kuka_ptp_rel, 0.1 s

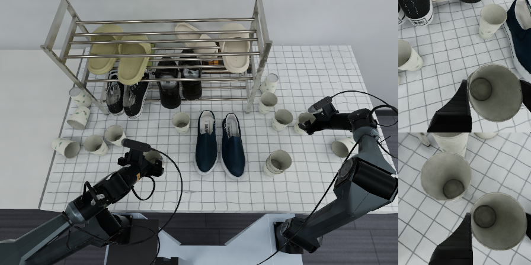R joints -30 111 -76 37 51 -83, 415 -406 83, 43 29 -86, 56 -83 0, 73. L joints -45 55 -34 26 42 -47, 215 185 154, 58 -15 -80, -22 -98 2, 72. Camera 1 -4 869, 41 3 -91, 4 -100 -2

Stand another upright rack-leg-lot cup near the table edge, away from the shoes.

R: GRIP(70.5)
L: PTP_REL {A1 -0.11, A2 -0.31, A3 -0.23, A4 -0.06, A5 0.35, A6 0.08}
L: GRIP(99.3)
